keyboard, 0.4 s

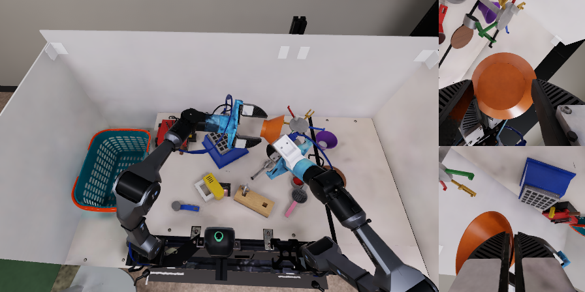R 177 662 384, -34 55 77, -77 31 -56, 5. L 135 636 443, 96 27 10, 16 -78 61, 74. Camera 1077, -1 86 50, 100 1 0

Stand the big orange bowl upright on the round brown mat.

R> d1 f2 s1 k1 x5 L> a34 r9 s3
